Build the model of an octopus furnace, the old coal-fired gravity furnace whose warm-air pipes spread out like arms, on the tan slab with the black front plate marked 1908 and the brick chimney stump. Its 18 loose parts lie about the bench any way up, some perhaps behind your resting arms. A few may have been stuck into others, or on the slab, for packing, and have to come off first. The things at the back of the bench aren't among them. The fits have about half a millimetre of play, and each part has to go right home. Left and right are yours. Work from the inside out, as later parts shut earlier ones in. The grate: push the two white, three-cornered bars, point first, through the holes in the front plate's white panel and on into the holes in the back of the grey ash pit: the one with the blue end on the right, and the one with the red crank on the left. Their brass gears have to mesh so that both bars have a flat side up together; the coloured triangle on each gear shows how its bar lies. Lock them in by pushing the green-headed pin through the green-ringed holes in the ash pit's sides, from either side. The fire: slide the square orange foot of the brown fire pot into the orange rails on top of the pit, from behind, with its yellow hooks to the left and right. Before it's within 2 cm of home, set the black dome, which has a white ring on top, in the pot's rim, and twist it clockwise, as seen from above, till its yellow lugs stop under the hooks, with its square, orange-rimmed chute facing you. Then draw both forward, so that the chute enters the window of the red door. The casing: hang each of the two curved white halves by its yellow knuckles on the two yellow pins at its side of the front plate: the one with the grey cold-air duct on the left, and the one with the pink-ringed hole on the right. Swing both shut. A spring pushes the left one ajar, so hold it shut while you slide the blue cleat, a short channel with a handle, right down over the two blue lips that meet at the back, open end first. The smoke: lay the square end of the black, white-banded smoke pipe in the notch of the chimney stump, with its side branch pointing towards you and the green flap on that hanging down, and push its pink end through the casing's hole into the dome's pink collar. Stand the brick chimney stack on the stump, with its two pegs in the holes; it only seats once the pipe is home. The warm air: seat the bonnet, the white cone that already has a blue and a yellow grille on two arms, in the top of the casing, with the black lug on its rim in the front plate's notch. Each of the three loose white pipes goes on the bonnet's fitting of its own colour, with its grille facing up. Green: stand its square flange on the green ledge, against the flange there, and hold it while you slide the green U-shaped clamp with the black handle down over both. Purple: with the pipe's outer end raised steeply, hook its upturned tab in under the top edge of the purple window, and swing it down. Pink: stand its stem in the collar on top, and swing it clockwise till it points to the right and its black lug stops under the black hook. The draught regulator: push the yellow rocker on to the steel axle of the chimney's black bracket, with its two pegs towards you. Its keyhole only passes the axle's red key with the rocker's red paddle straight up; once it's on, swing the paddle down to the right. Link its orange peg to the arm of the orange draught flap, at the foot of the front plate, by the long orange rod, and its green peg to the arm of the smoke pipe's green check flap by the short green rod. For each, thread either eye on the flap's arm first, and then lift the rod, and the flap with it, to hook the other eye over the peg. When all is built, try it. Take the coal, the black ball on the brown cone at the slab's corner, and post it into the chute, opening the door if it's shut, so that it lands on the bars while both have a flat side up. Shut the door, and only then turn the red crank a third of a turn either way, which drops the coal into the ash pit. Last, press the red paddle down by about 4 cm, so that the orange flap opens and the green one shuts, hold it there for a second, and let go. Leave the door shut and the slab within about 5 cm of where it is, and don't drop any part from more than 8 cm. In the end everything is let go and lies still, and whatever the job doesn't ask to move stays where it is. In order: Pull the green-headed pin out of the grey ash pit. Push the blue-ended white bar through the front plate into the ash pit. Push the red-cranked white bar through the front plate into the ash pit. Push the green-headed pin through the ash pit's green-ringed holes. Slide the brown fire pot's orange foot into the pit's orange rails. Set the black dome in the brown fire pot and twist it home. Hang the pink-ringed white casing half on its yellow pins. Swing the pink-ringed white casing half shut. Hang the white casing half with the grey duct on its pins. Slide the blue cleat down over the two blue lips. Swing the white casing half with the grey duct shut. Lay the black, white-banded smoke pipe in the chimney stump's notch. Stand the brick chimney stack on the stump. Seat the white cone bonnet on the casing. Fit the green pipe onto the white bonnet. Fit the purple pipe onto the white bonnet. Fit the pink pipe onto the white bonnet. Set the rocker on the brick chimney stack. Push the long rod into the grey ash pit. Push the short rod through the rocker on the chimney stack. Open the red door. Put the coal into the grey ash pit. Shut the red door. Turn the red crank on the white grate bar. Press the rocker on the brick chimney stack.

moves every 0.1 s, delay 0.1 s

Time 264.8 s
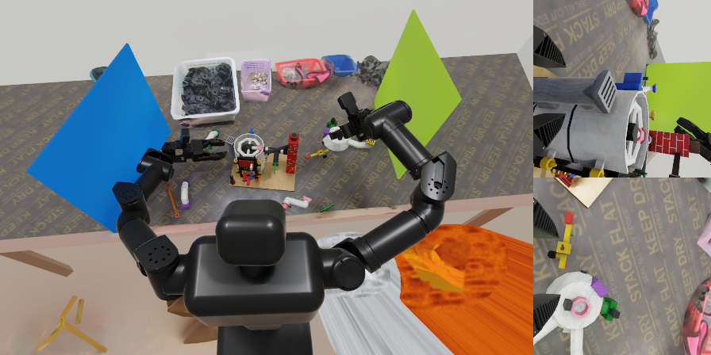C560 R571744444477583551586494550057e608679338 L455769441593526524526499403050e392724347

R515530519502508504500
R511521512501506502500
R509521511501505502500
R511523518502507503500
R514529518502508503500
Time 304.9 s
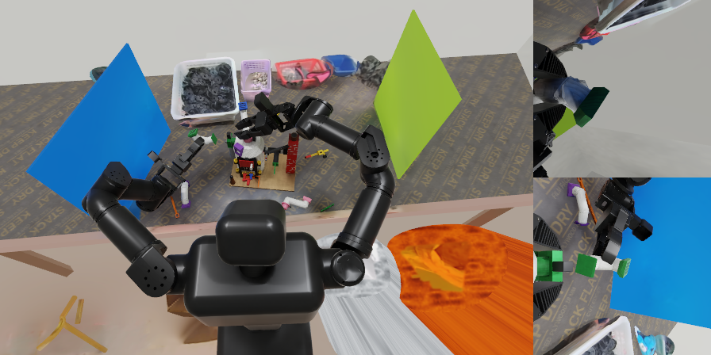C560 R469729433414551508510500600032e577684363 L435744436564473572518414452026e384689347

L514494502513505514490e524495520
L513495502512504513490
L510494502511503510490
L509496501509503508490
L505498500505502505490e520495513
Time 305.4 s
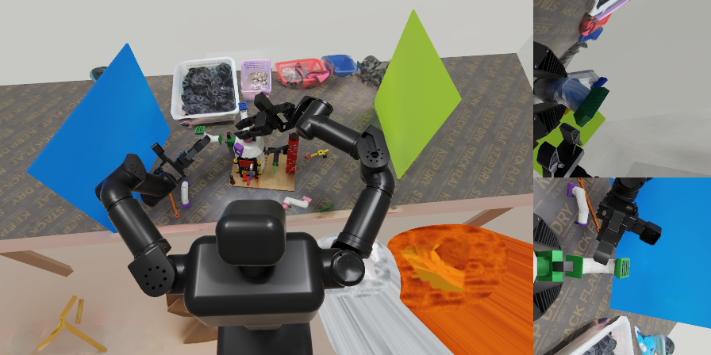C560 R469729433414551508510500600032e577684363 L440742437573473562529430435026e392688353

L504498500504502504490e521493513
L506497501505502506490
L504496502506501506490
L506496501506502505490
L506497501506502505490
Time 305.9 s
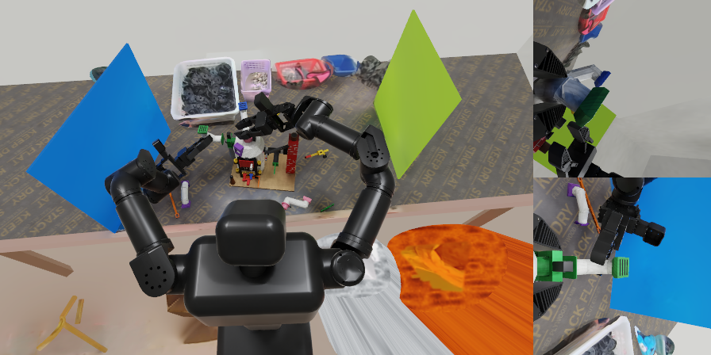C560 R469729433414551508510500600032e577684363 L443741437577474558533439428026e398687357

L504498500503501503490e509499505
L501499500e507498504
hold
hold
L501498500
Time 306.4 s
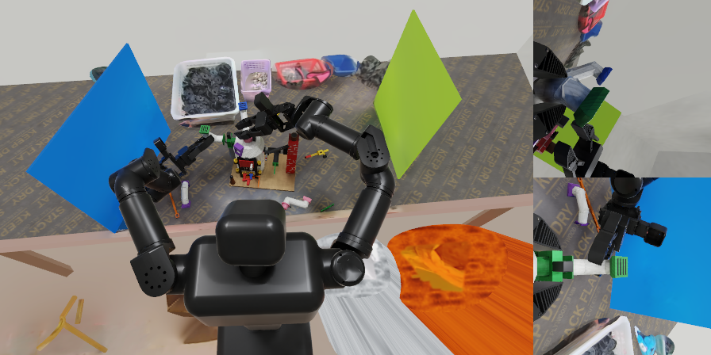C560 R469729433414551508510500600032e577684363 L444741437579475556534442426026e401687358

L501498500
hold
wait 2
R491505500
R484509501
R481511499
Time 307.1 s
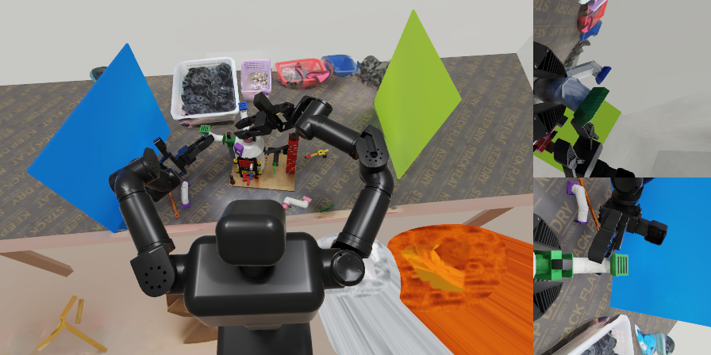C560 R466731433414551509510500600032e575684364 L444740437579474555534443425026e401687358

R486508500
R489506500
R490505500
R490504500
R492503500
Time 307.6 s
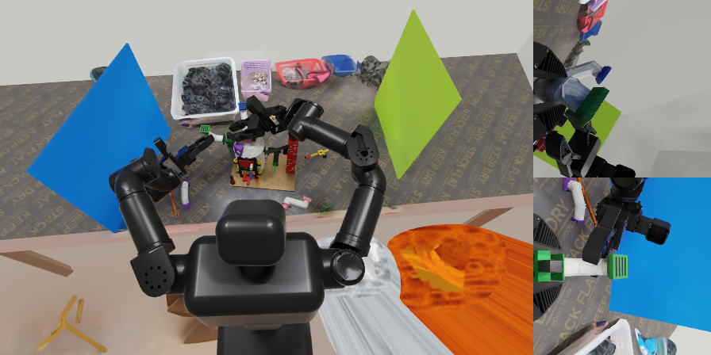C560 R462734434414551509510500600032e571686366 L444740437579474555534443425026e401687358

R493503500
R493503500
R492504499
R493503499
R495502499
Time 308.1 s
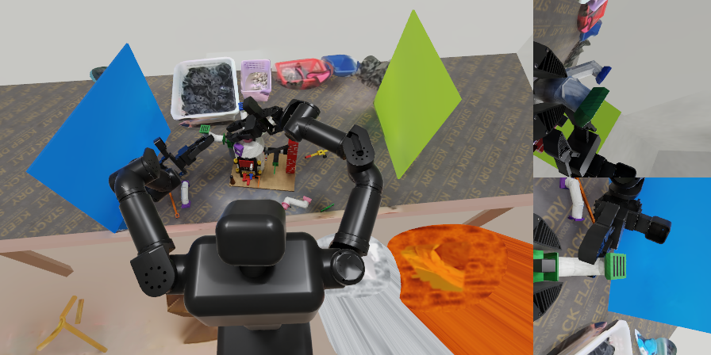C560 R459735434414551509510500600032e569687367 L444740437579474555534443425026e401687358

R497500500
R498500499
R498500499
R498500499
R498500499
R498500499
R499500499
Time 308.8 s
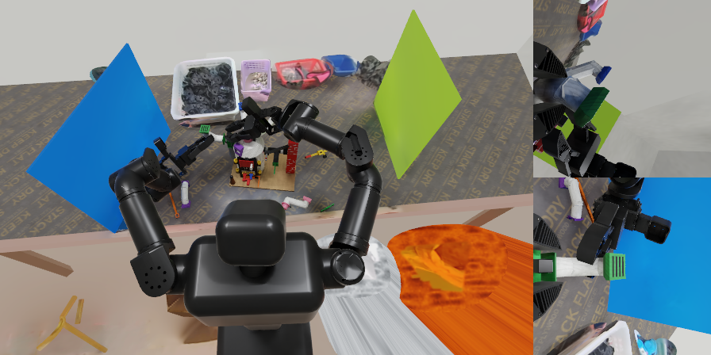C560 R458735434414551509510500600032e568687367 L444740437579474555534443425026e401687358

hold
R500500500500500500468
R500500500500500500468
R500500500500500500477
R500501500500500500487
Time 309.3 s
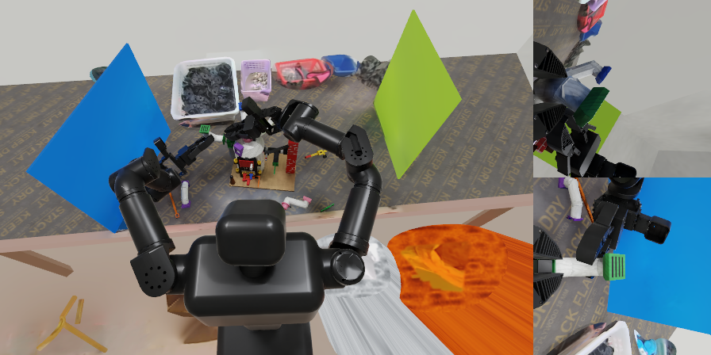C560 R458735434414551509510500600014e568687367 L444740437579474555534443425026e401687358

R500501500500500500487
R500500500500500500487
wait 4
R500498500
R500495499
R501493499
R500493500
R500493500
R500493500
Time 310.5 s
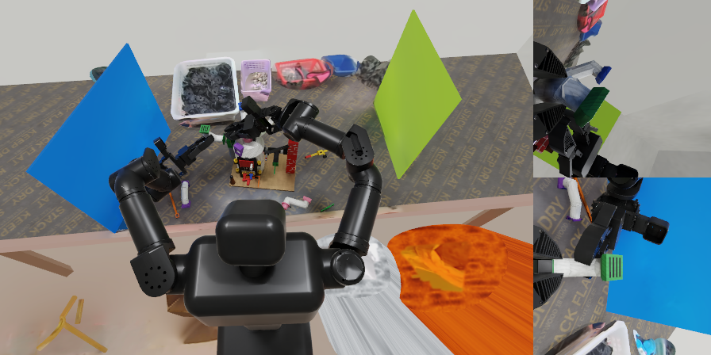C560 R458734434414551509510499600014e568686367 L444740437579474555534443425026e401687358

R500491500
R500493500
R500493500
R500492500
R500490500
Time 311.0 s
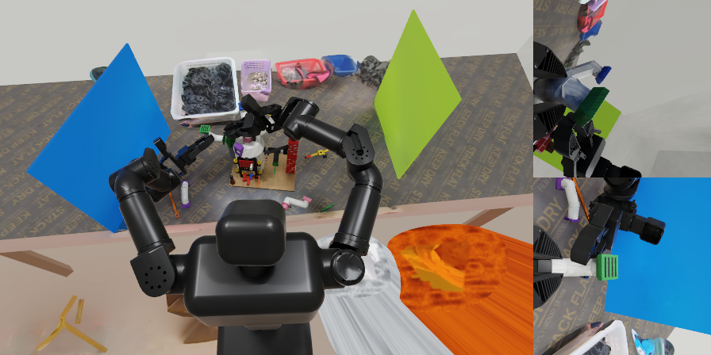C560 R458732434414551509510500600014e568685367 L444740437579474555534443425026e401687358

R501492500
R500493500
R500493500
R501491500
R501493500
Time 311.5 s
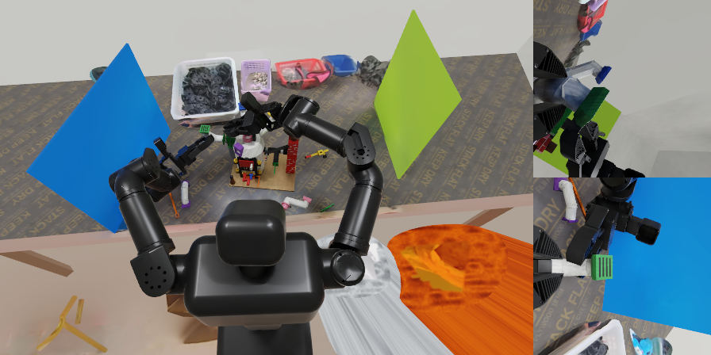C560 R458729434414551509510500600014e568684366 L444740437579474555534443425026e401687358

R500493500
R500493500
R500491500
R501493500
R501493500
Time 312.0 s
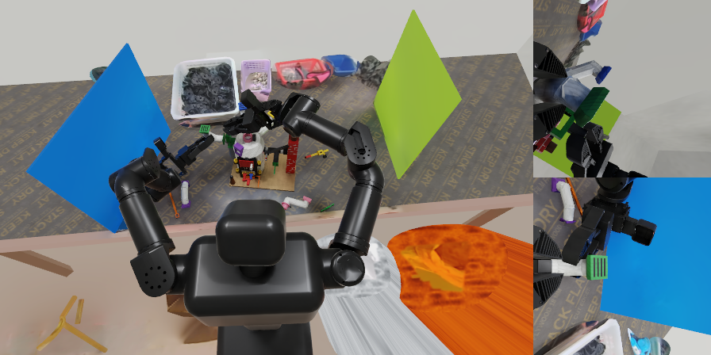C560 R458726434414551509510500600014e568683366 L444740437579474555534443425026e401687358

R501492500
R501491500
R501493500
R501494500
R501493500
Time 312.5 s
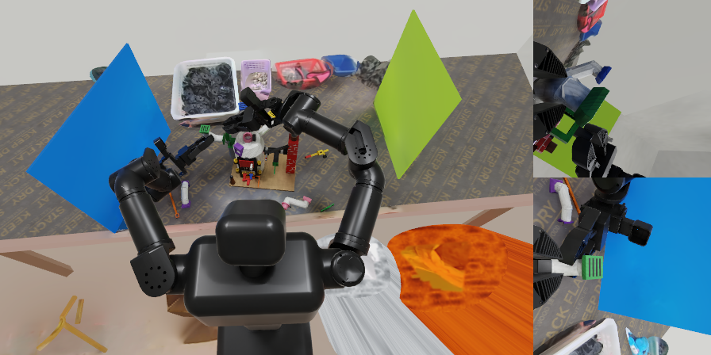C560 R458724434414551509510499600014e568681366 L444740437579474555534443425026e401687358

R501494500
R501496500
R501498500
R501498500
R501498500
R501498500
hold
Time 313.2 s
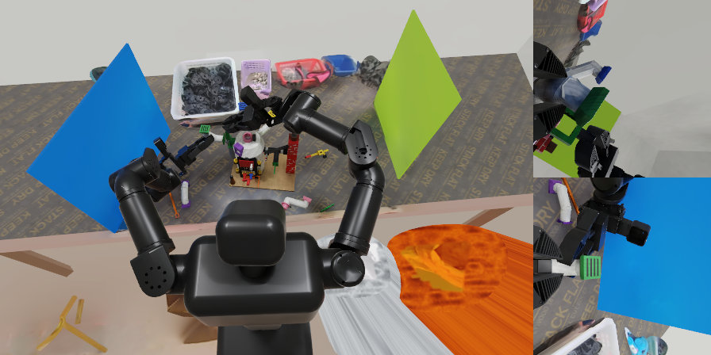C560 R458723434414551509510500600014e568681366 L444740437579474555534443425026e401687358

hold
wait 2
L503502500
L506503499
L507504498
L507504498
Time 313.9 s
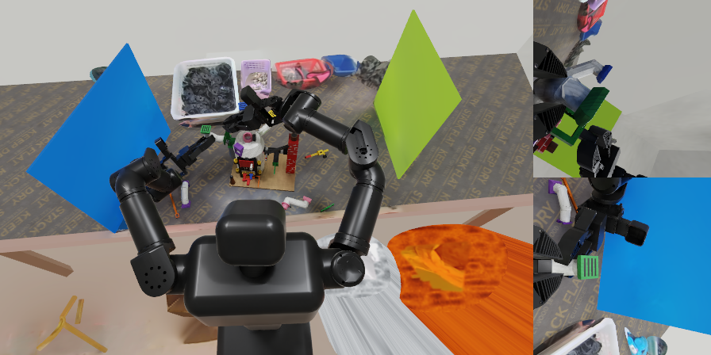C560 R458722434414551509510500600014e568681366 L446741437579474555534443425026e401687359

L505503499
L506502499
L507501499499499500490
L506501499
L503500500
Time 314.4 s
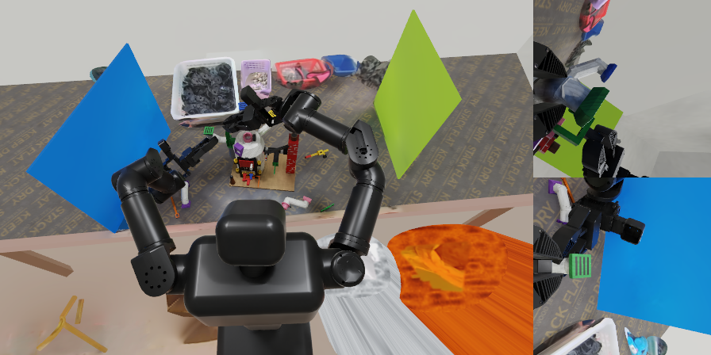C560 R458722434414551509510500600014e568681366 L448742436579475556534442426026e402687359

hold
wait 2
L502500501
L503500501499500499490
L503500500
L503501500
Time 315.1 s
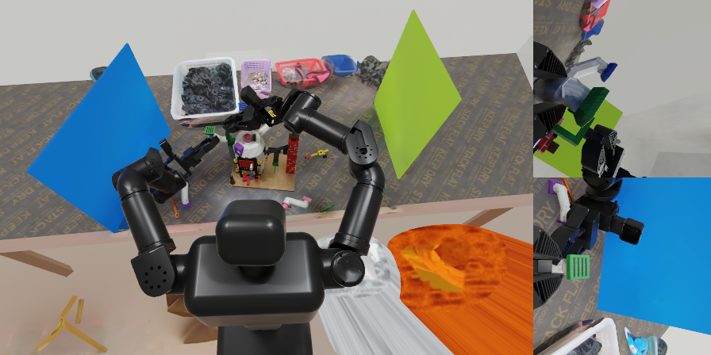C560 R458722434414551509510500600014e568681366 L449741436579475556534442426026e403687359

L503501500
L503500500
L504500499
L500500500
hold
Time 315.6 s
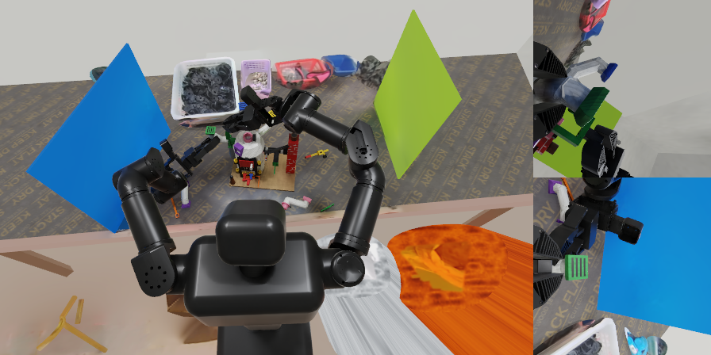C560 R458722434414551509510500600014e568681366 L450741436578475557534441427026e403687359

L499500500
hold
L500501500500500500506
L500502500
hold
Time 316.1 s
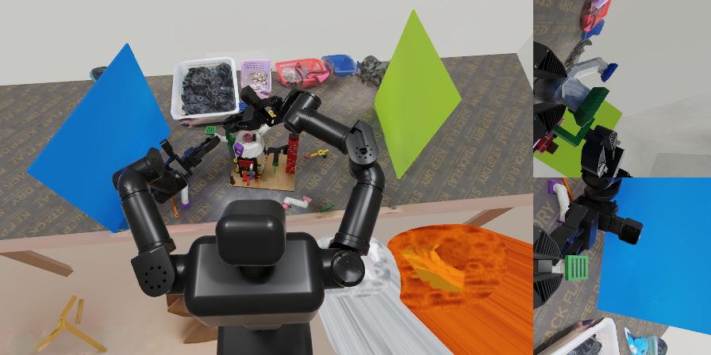C560 R458722434414551509510500600014e568681366 L450742436578475557534441427026e403687359

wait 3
R499502501
R499505502499501501490
R500505502
R500506501
R500506501
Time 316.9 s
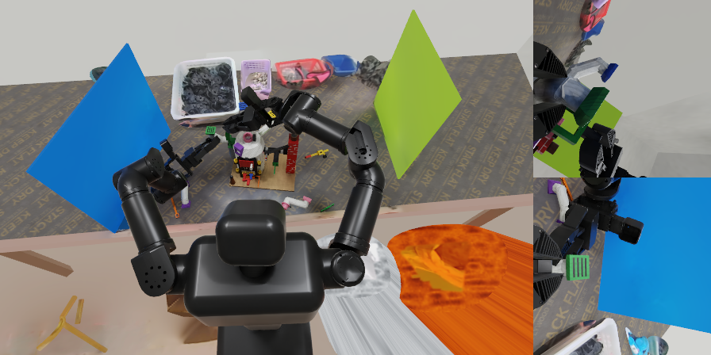C560 R458724434414550509510501599014e568682366 L450742436578474557534441426026e403687359

R500506501
R500504501
R500503501
R500503501
hold
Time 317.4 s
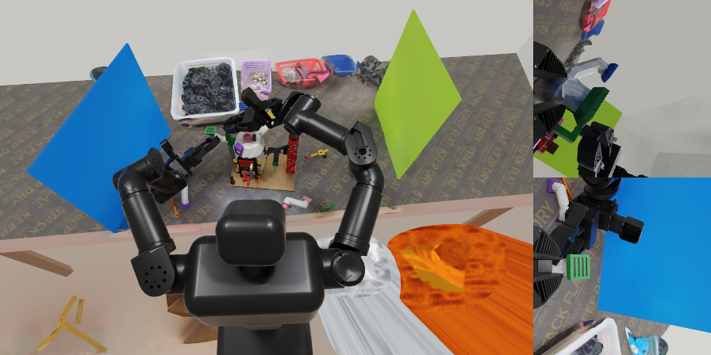C560 R458725434414550509510501599014e568682366 L450742436578474557534441426026e403687359

hold
R500502501500500500506
R501503500
R500504500
R500503499
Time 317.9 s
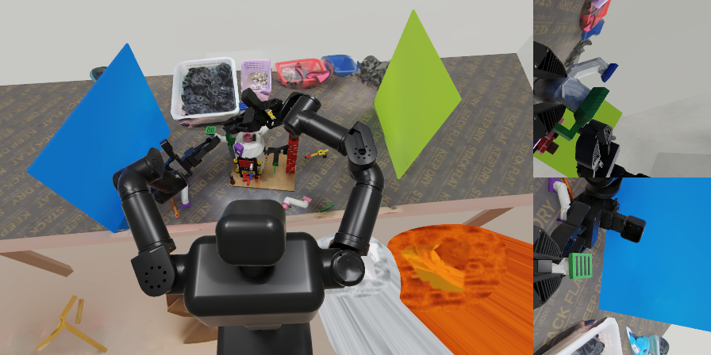C560 R458726435414550509511501599014e568683366 L450742436578474557534441426026e403687359

R501504500
R500504500
R500504500
R500504500
R501505500
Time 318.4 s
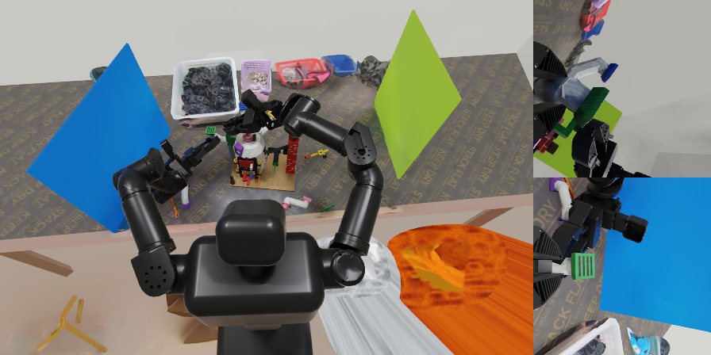C560 R458727435414550509511501599014e568684366 L450742436578474557534441426026e403687359

R501507499
R500508499
R501510499
R501512499
R502514499
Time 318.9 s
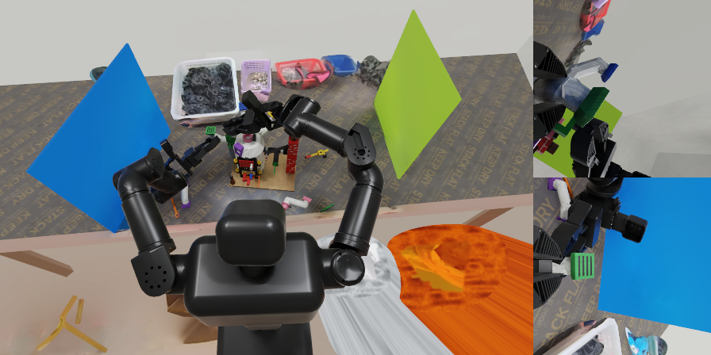C560 R458728435413548509510500599014e568684366 L450742436578474557534441426026e403687359

R500500500500500500500
R500500500
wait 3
R501501500500500501500
R502500500
R503500499499500502500
R503500499499500503500
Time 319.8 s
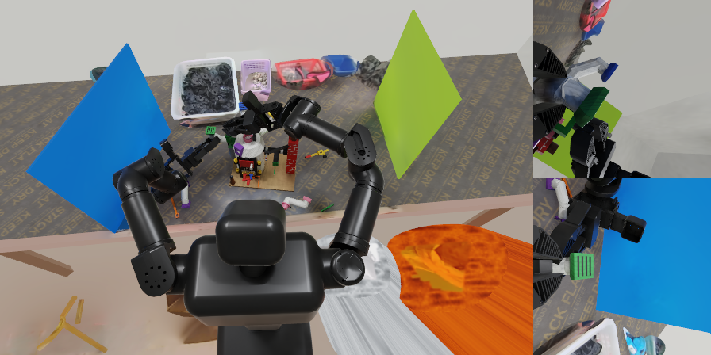C560 R458728435412547509510500599014e569685366 L450742436578474557534441426026e403687359

R502500499
hold
R500501499
R500502499
R500504499
R500505499
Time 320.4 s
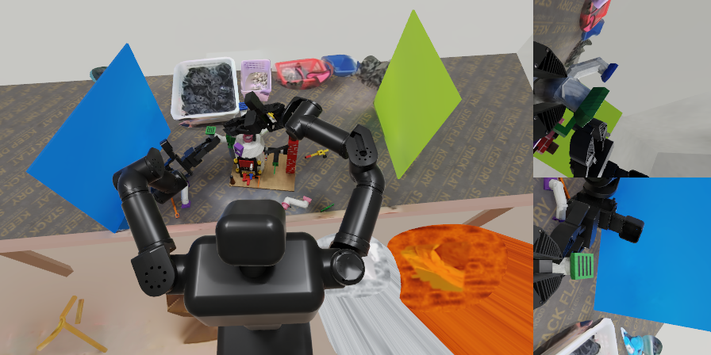C560 R458728435411545509510500599014e570686366 L450742436578474557534441426026e403687359

R500505499
R500506499
R500508499
R501509499
R501511499
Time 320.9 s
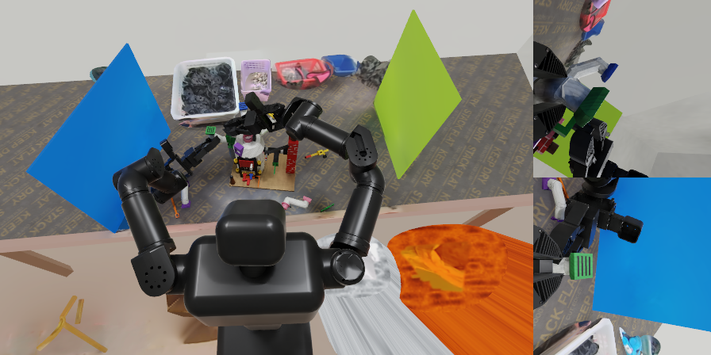C560 R458728435411544509510500599014e570687366 L450742436578474557534441426026e403687359

R501513499
R502513499
R502515499
R503517499
R503517499
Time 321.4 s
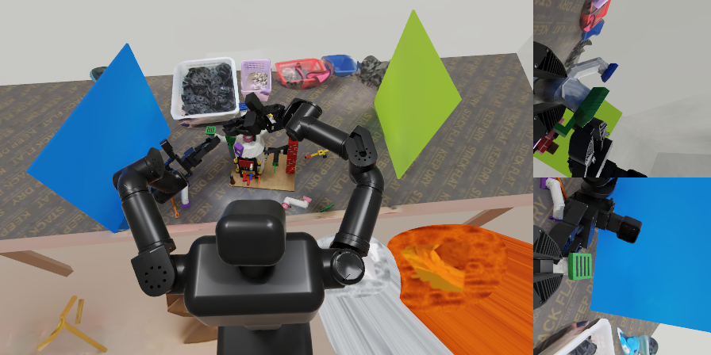C560 R457728435410543509510500600014e570688366 L450742436578474557534441426026e403687359

R500500500500500500500
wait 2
R500502500
hold
R501501500
R502500500500500501500
R503500499
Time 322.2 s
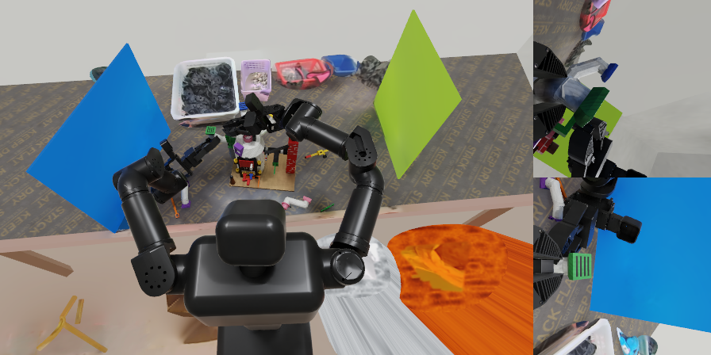C560 R457728435410543509510500600014e570688366 L450742436578474557534441426026e403687359

R503500499
hold
hold
R500502500
R500503500
R500504500
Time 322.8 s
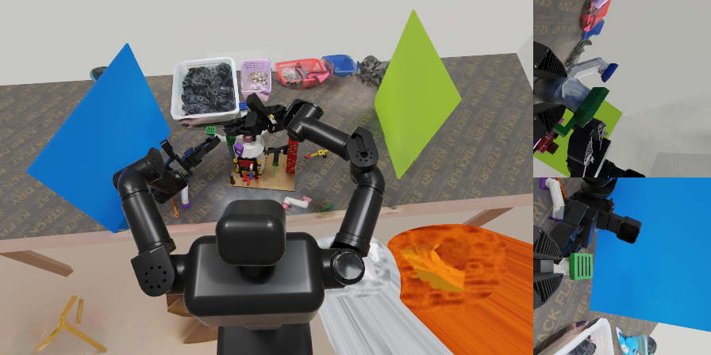C560 R458728434410542509510500599014e571688366 L450742436578474557534441426026e403687359

R500505500
R501506500
R501507500
R501508500
R501509500
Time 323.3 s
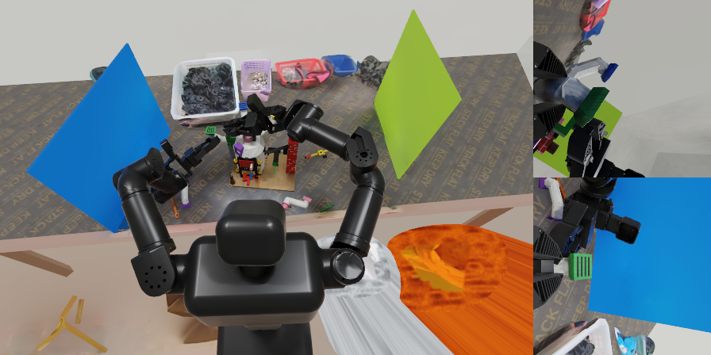C560 R458728434409541509510499600014e571689366 L450742436578474557534441426026e403687359

R501511500
R501514500
R502513500
R502515500
R500500500500500500500
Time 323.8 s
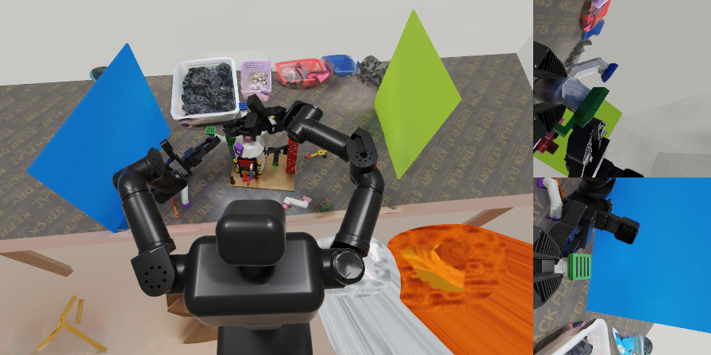C560 R457728434409540509509499600014e571690366 L450742436578474557534441426026e403687359

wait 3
R501501500499500501500
R502500500
R502500500499501502500
R502500500498502503500
hold
hold
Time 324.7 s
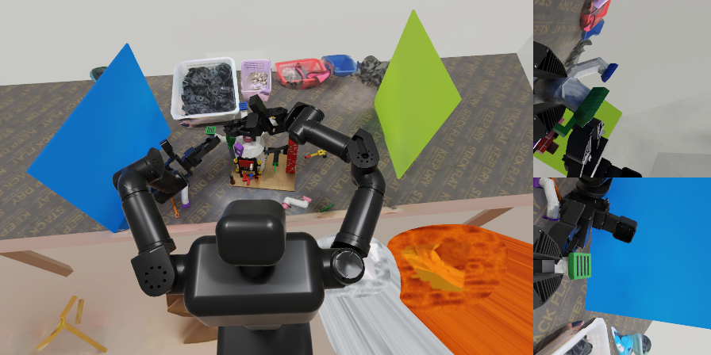C560 R458728435408537510511501599014e572691366 L450742436578474556534441426026e403687359

R500501499
R500502499
R500504499
R500505499
R500506499
R500507499
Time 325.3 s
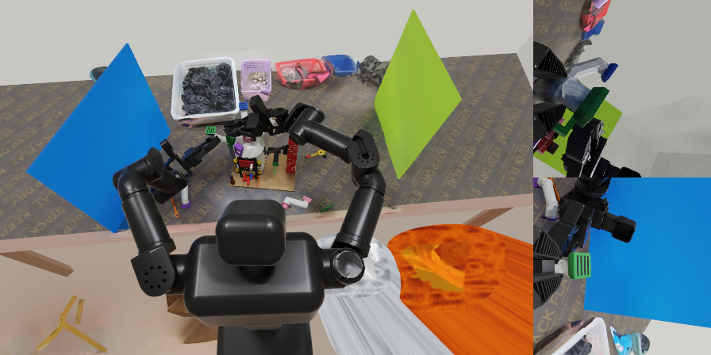C560 R458728435407537510511501599014e573691366 L450742436578474556534441426026e403687359

R500508499
R500509499
R501511499
R501513499
R501513499
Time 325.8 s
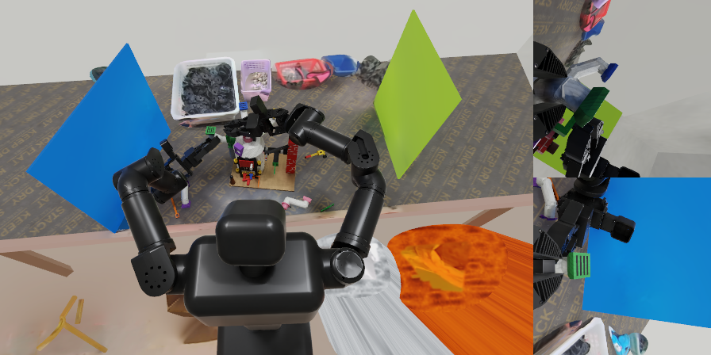C560 R458729435407536510511500599014e573692366 L450742436578474556534441426026e403687359

R500500500500500500500
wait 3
R500500499
R501499499
R501499498
R501500498
R500500498
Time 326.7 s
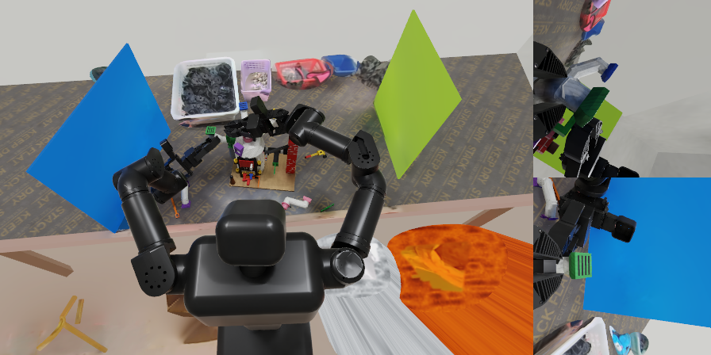C560 R458729435407536511511500599014e573692366 L450742436578474556534441426026e403687359

hold
R499501498
R499502498
R499503498
R500504498
R500505498
R499506498
R499507498
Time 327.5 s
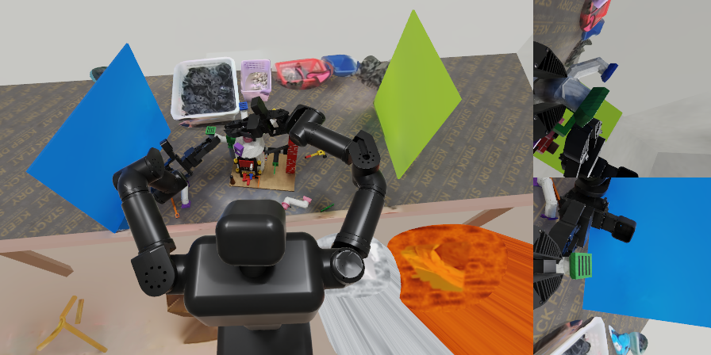C560 R459729434407535511511500599014e573692366 L450742436578474556534441426026e403687359

R500508498
R500511498
R500513498
R501512498
R501514498
